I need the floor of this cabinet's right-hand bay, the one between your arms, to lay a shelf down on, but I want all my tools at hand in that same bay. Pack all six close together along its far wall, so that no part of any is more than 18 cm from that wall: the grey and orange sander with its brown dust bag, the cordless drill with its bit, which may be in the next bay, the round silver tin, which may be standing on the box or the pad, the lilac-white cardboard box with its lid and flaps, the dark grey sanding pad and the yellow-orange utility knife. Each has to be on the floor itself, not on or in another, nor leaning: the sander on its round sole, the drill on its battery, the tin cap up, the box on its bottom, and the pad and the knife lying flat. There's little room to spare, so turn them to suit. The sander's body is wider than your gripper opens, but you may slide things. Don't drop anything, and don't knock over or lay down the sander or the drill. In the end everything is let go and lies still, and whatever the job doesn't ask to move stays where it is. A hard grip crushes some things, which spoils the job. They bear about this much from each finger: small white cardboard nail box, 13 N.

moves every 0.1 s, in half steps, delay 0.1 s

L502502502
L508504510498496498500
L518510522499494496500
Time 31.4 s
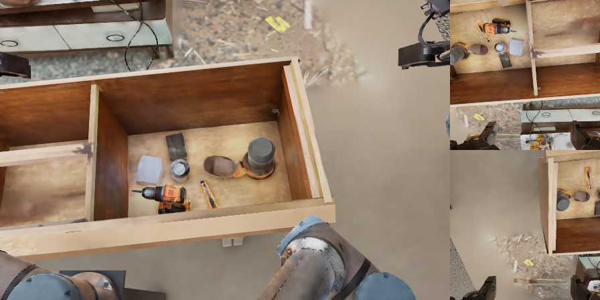C566 R585623346500587549400501498087 L403628345501589546400501500087

L529518537498488491500
L544526552497484487500
L557536568493478484500
L570548581492472480500
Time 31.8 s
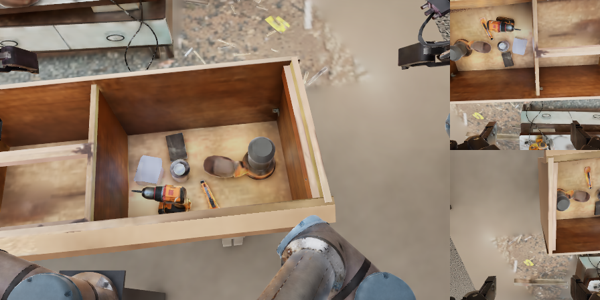C566 R585623346500587549400501498087 L406630349502589545400504496087

L584558594491468477500
L596570603489464475500
L609582610487458473500
L623598615484454472500
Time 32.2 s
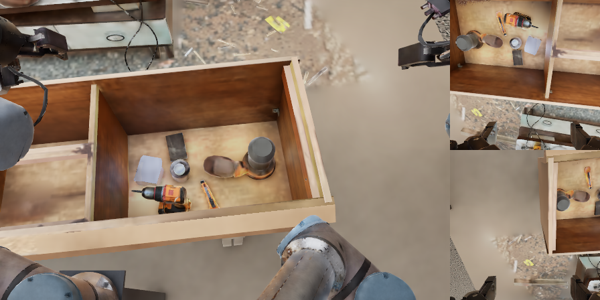C566 R585623346500587549400501498087 L415637359504591542402512483087

L635612615482450470500
L643628613480448469500
L652642611480444469500
L660658604478442471500
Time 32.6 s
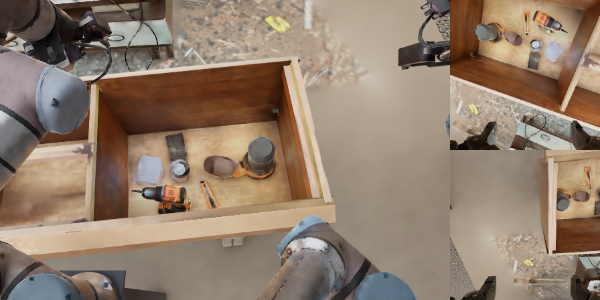C566 R585623346500587549400501498087 L431650373508593536410522462087

L664672595478438471500
L668686584475436472500
L628646561482452480500
L630656551480450481500
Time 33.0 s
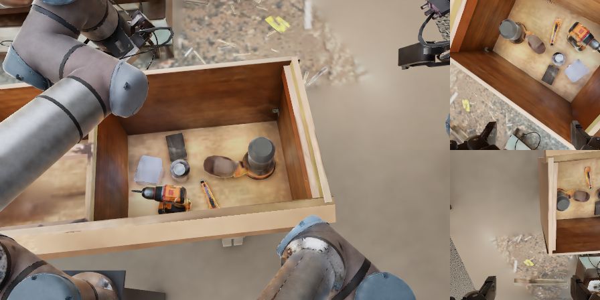C566 R585623346500587549400501498087 L450670385511595530425527439087

L630666541480448481500
L642690533476442480500
L648710524474438480500
L615666515479450485500
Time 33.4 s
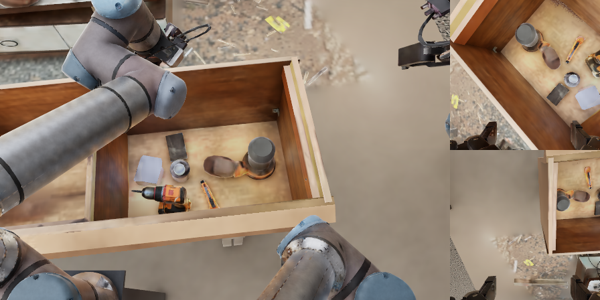C566 R585623346500587549400501498087 L465690390513596524443526422087

L614674504478450487500
L610680493478448489500
L614698482476444489500
L615712472475440491500
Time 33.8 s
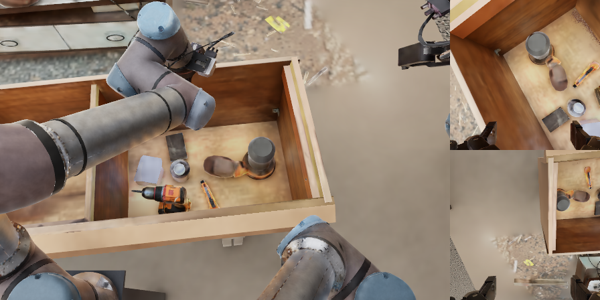C566 R585623346500587549400501498087 L480712391514598517463521409087

L609718460475440491500
L598716452475442493500
L588708445475444494500
L576698441477446495500
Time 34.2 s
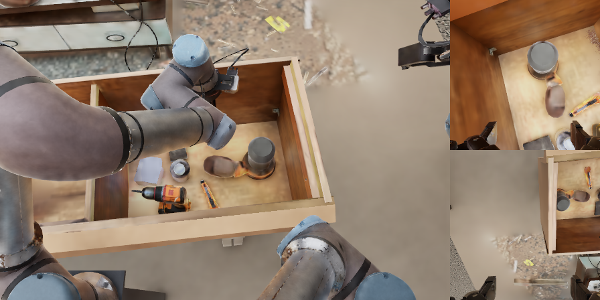C566 R585623346500587549400501498087 L493737387514598510487512402087

L565684438478450497500
L554668438480454498500
L544648440484460499500
L535628444486464499500
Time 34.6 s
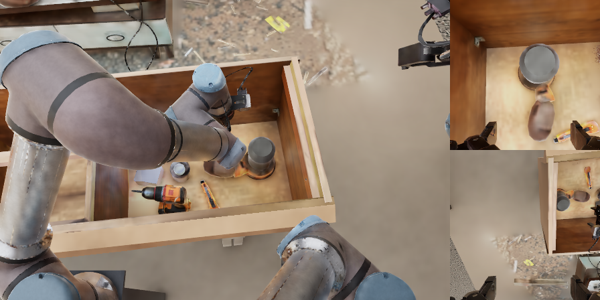C566 R585623346500587549400501498087 L501760380514599504509503400087

L527608451488470499500
L521584461490476500500
L514562472494484501500
L510538482496490501500
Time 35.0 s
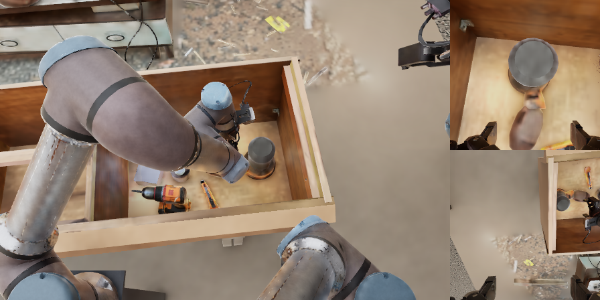C566 R585623346500587549400501498087 L504773374514599500522497402087

L506522489498494502500
L505512495
L502506498
hold
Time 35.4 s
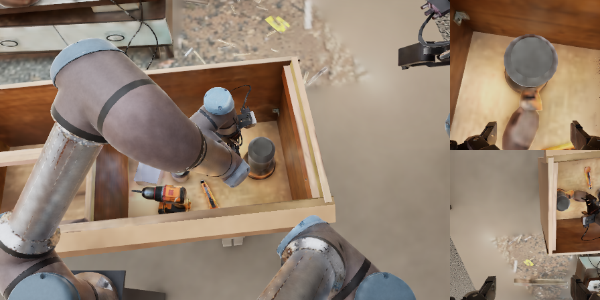C566 R585623346500587549400501498087 L505777372513599500525496403087

hold
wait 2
L504530501
L508598502
L509664498
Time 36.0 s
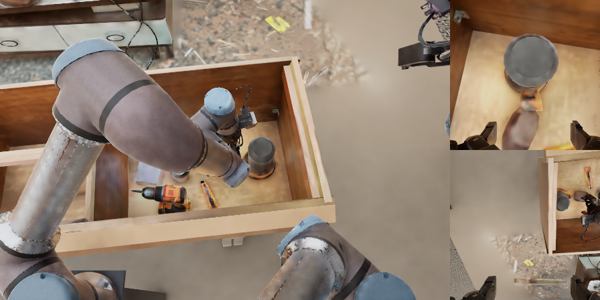C566 R585623346500587549400501498087 L505779372513599499526496403087

L507680495
L503646495
L501598494
L501554496
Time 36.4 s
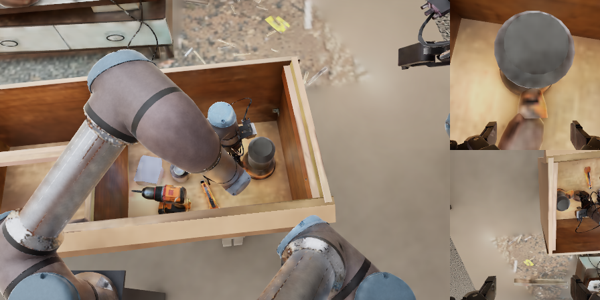C566 R585623346500587549400501498087 L506797372513599499525496403087

L500526498
L500508500
hold
L500490502
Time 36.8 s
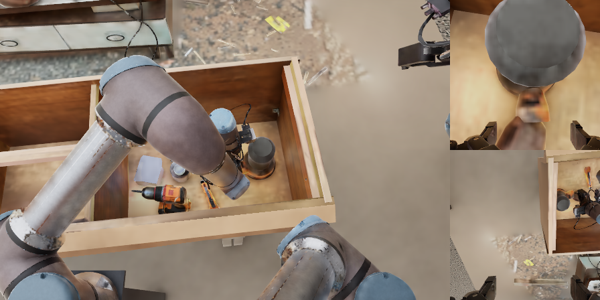C566 R585623346500587549400501498087 L506803372513599499525496403087

L500488502
L500488502
L500490502
L500494500
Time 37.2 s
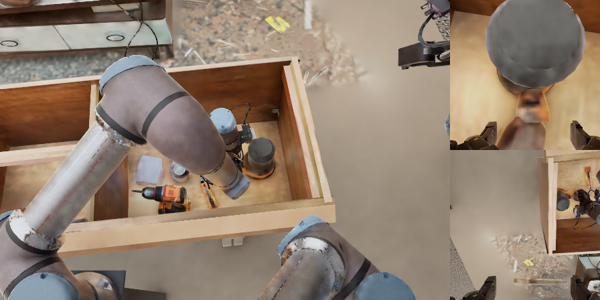C566 R585623346500587549400501498087 L506803372513599500525496403087

hold
hold
hold
hold
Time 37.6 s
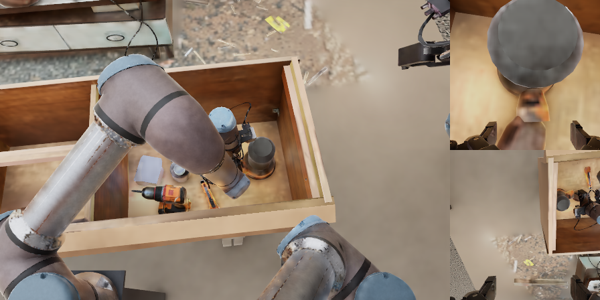C566 R585623346500587549400501498087 L506802372513599500525496403087

hold
L502514498
L505526495
L506534493
L508540491
L510544492
L510542494
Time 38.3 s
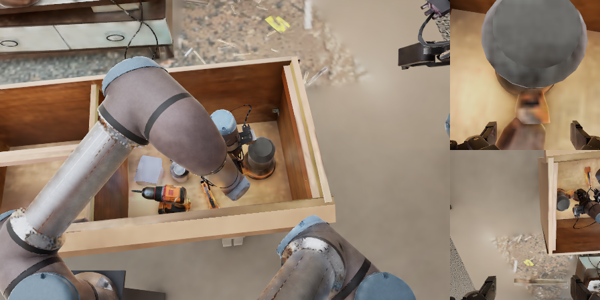C566 R585623346500587549400501498087 L507805371513599499526496403087

L509544496
L509546498
L509544498
L509546498
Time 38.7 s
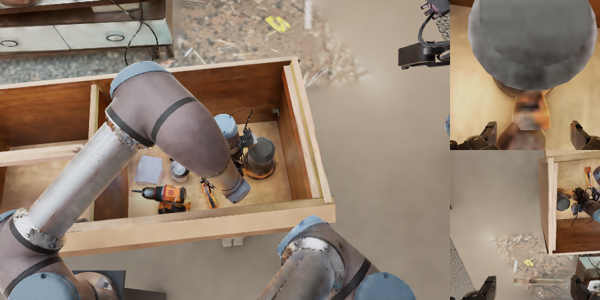C566 R585623346500587549400501498087 L508810371513599499526496403087

L509548498
L506546499
L506546499
L506548499
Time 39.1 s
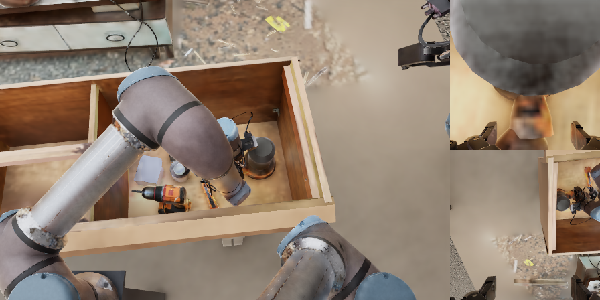C566 R585623346500587549400501498087 L508816370513599499526496403087

L508546500
L506534499500500500460
L504522499500500500460
L504512499500500498460
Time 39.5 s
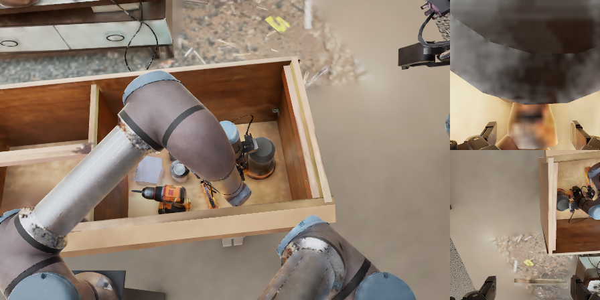C566 R585623346500587549400501498087 L509821370513599499526496403087

L502504500
L502502500500500500460
L500500498500500500460
L500500498500500500460
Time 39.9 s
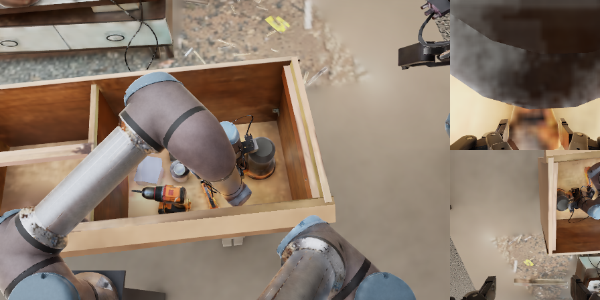C566 R585623346500587549400501498087 L509821371514599500526496403062

L500498498500500500460
L500494498
L500490498
L502490509500504500490
L505492524500508500490
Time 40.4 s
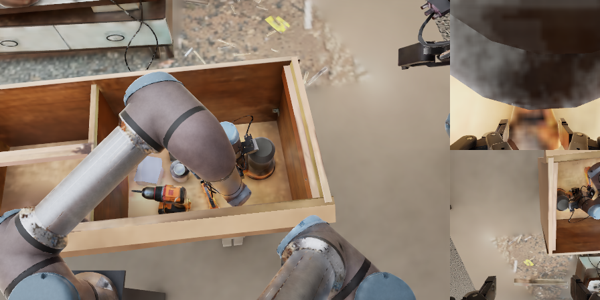C566 R585623346500587549400501498087 L509821370513599500526496403062

L506492528500508500490
L508494539500510498490
L509494545500512498490
L507496542500510498490
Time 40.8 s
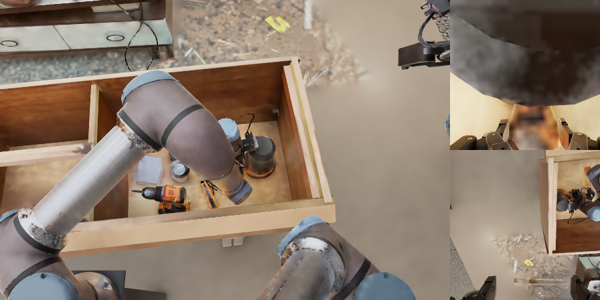C566 R585623346500587549400501498087 L509821373513599499523496403062

L507498544500512500490
L507500544500512500490
L506500540500512500490
L507498542500512500490
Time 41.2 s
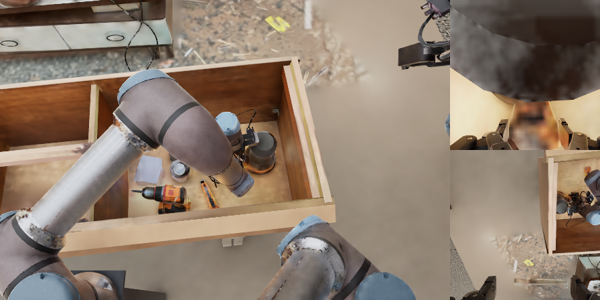C566 R585623346500587549400501498087 L510820378513599498518496402062

L507498544500512500490
L508498541500510500490
L507498542500512500490
L509500545500512498490
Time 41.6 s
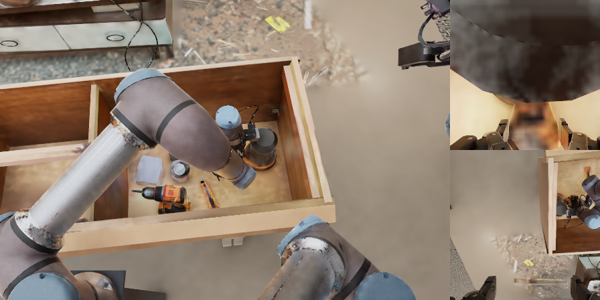C566 R585623346500587549400501498087 L511820383513599497513496401062

L508500541500512498490
L507500542500512498490
L509500545500512500490
L508498541500510500490
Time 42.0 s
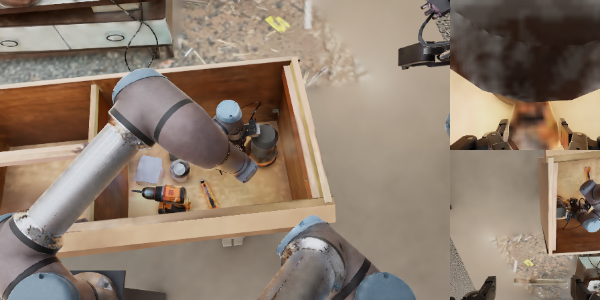C566 R585623346500587549400501498087 L511820388513599497508496400062

L507498542500512500490
L509498545500512500490
L508498541500512500490
L509500543500512498490
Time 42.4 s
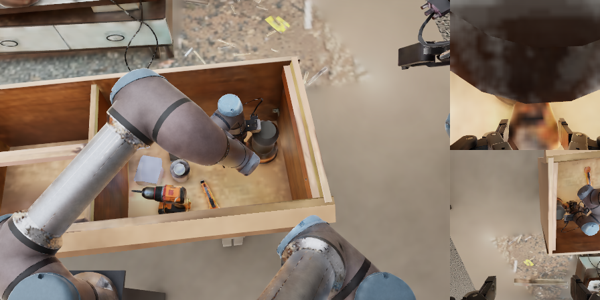C566 R585623346500587549400501498087 L512820393513599496503496400062

L509500545500512498490
L508500541502510498490
L506500530502508500490
L504502519
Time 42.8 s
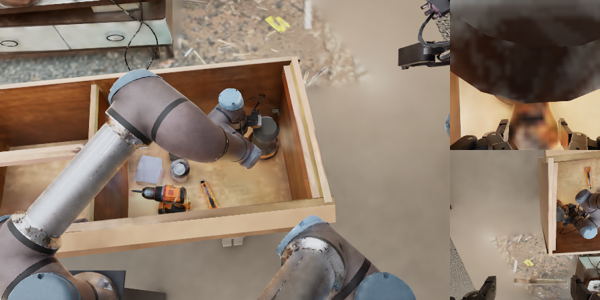C566 R585623346500587549400501498087 L513820397513599495498496400062

L503502513500502500520
L503502507500502500520
L501500504500500500520
L502500502500500500520
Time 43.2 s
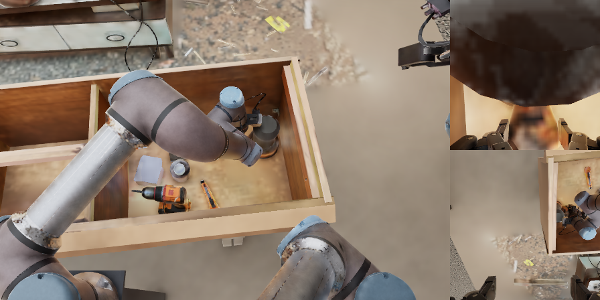C566 R585623346500587549400501498087 L513821399512599496497496400064

L502500502500500500515
hold
hold
hold
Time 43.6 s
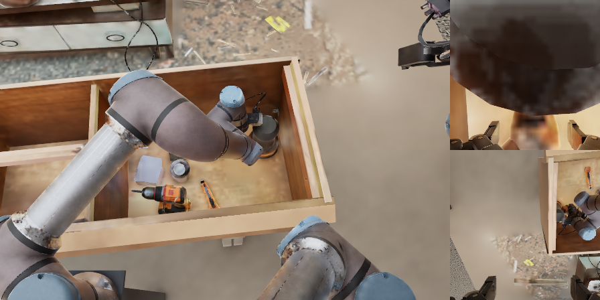C566 R585623346500587549400501498087 L513820400513599496497496400081

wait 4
L496486499
L494472501
L489444502
L490418506
L480418498501500504500
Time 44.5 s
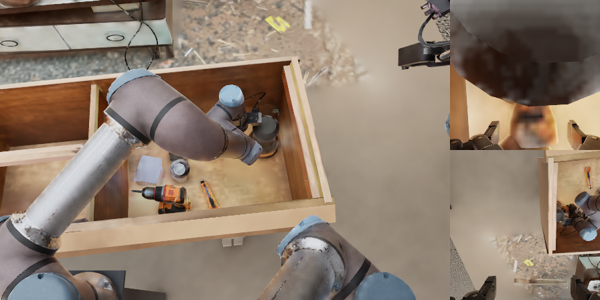C566 R585623346500587549400501498087 L512818399512599495497496400081

L470426489502500511500
L459436483502498517505
L454446478504498521505
L465460482502498517505
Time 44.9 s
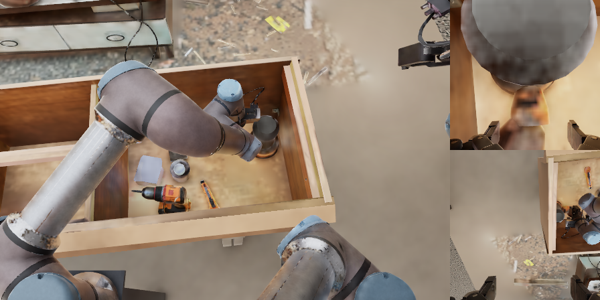C566 R585623346500587549400501498087 L509809399509600496497496400081

L476472487504500511505
L487482493503500507500
L495488497
L500492500
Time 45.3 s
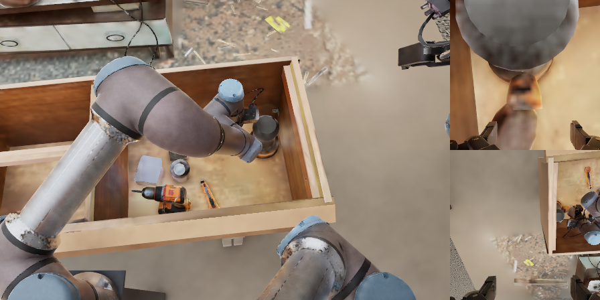C566 R585623346500587549400501498087 L505806397503600497498497400087

L502494500
L502496500
hold
hold
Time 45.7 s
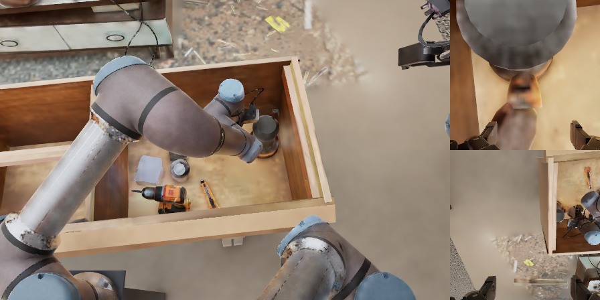C566 R585623346500587549400501498087 L505805397502600497498497400087

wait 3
L487500493500500502500
L452498477500498508500
L400496450502496519500
L345488423504496528500
L297478397506494538500
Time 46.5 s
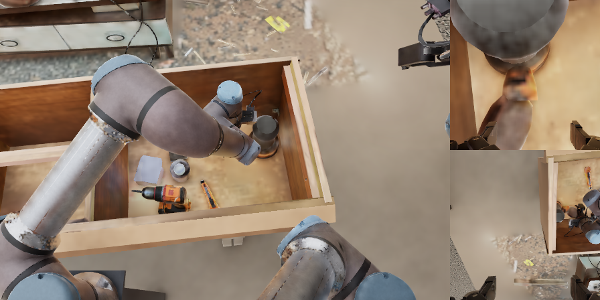C566 R585623346500587549400501498087 L500805394499600498498498400087

L267466378507496542500
L312468402505496534500
L313462400505498534500
L332460408506498530500
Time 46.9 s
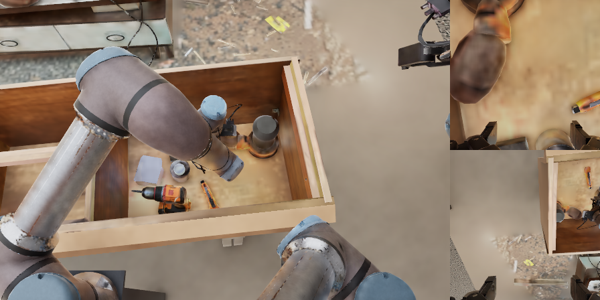C566 R585623346500587549400501498087 L476802381484599500501500400087

L359464422505498526500
L400472443504498517500
L438482466502500511500
L465490482
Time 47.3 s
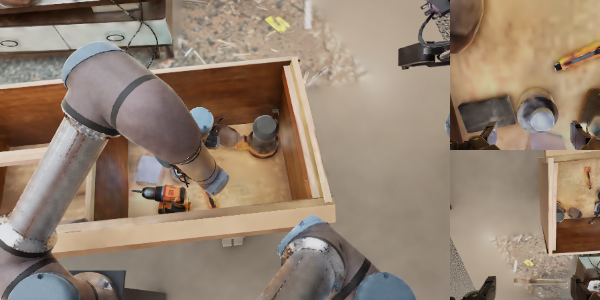C566 R585623346500587549400501498087 L459798372473596501501502400087

L483496492
L490498498
L496500499
hold
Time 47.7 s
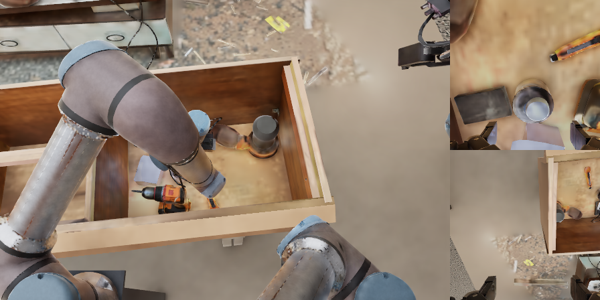C566 R585623346500587549400501498087 L456797370471596502501502400087

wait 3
L502526502
L503574505
L503600503
L502590502
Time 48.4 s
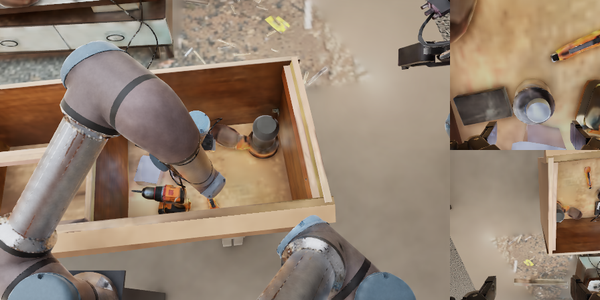C566 R585623346500587549400501498087 L456800370471596502501502400087

L500566500
L500538500
L500520500
L500510500
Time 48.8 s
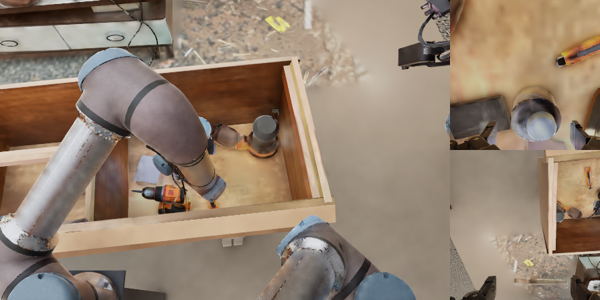C566 R585623346500587549400501498087 L456809371471596502501502400087

L500506498
L500504498
hold
hold
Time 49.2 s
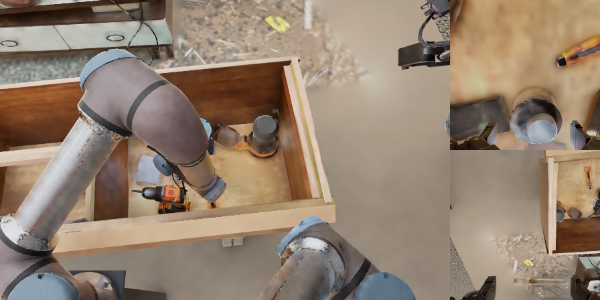C566 R585623346500587549400501498087 L456810371471596502501502400087

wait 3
L498510498
L495522493
L492530490
L490538492
L489542494
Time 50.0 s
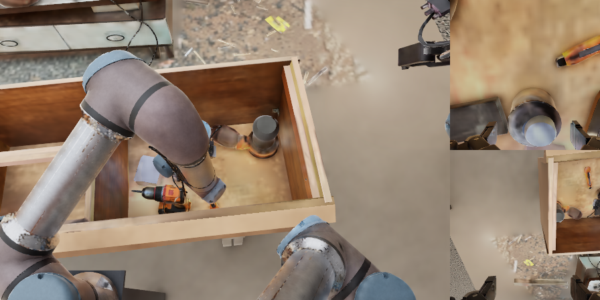C566 R585623346500587549400501498087 L456812370471596502501502400087

L488542497
L486544499
L485546501
L485544501
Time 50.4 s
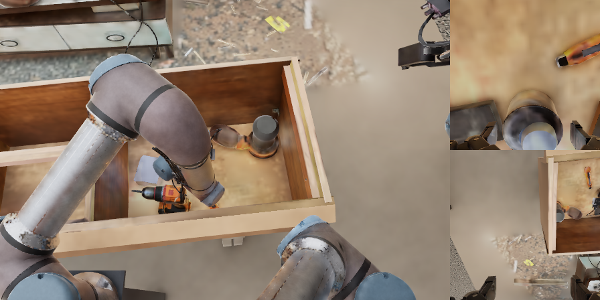C566 R585623346500587549400501498087 L455817369471596502501502400087

L487534501500500500460
L491522502500500500460
L494512501500500500460
L496506501
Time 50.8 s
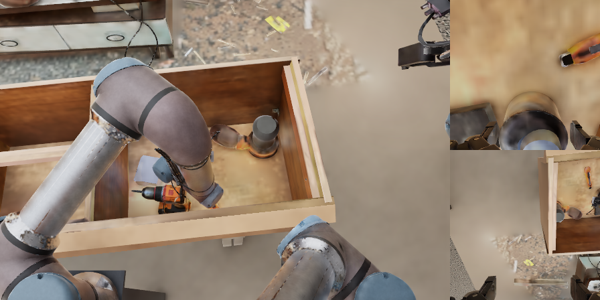C566 R585623346500587549400501498087 L453821369472596502501502400082

L496504499500500500460
L496504499500500500460
L496504499500500500460
L496504499
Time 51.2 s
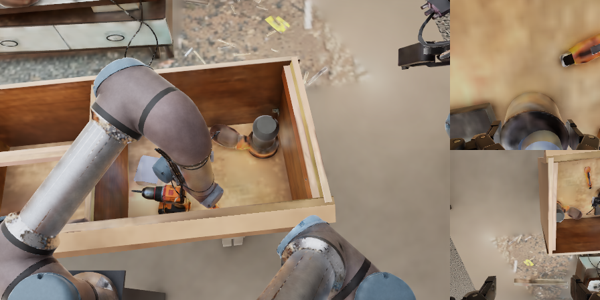C566 R585623346500587549400501498087 L453821369472596502501502400078

L500500500
hold
L498490498
L497480495
L497472493
L499472494
L499480496
L498486498
L500492500
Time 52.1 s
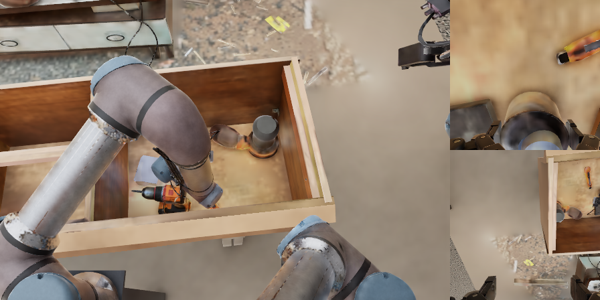C566 R585623346500587549400501498087 L453818368472596502501502400078

L500494500
hold
L500494500
L500490500
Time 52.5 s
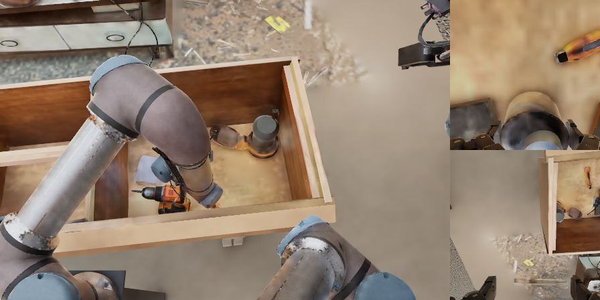C566 R585623346500587549400501498087 L453818368472596502501502400078

L498476502
L497462503
L505448526500510500490
L512440548500520500490
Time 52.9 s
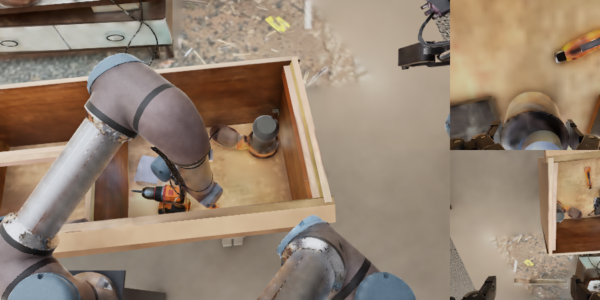C566 R585623346500587549400501498087 L453815368472596502501502400078

L525424583500536500490
L535410612500550500490
L543404630500558500490
L546404639500564500490
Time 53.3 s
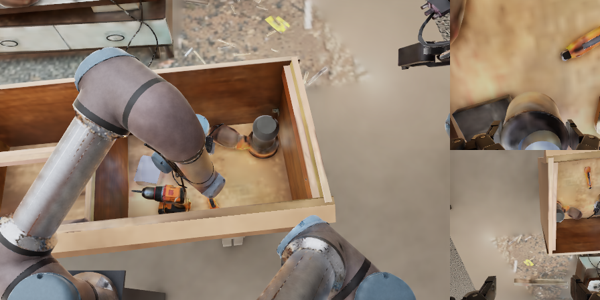C566 R585623346500587549400501498087 L456807377472596505488502401078

L538430619502560500490
L530458597502556500490
L524482577502552500490
L515494552500538500490
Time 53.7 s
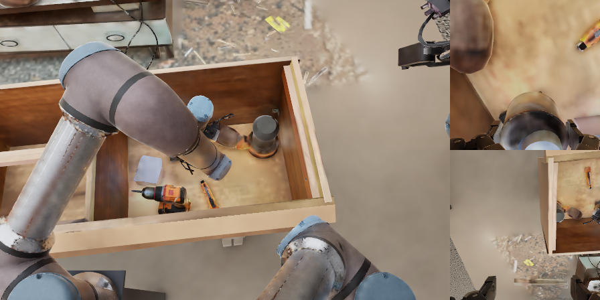C566 R585623346500587549400501498087 L461798391474596512463502407078

L511510541500536500490
L507524532500536500490
L508530530500538500490
L507530524500532500490
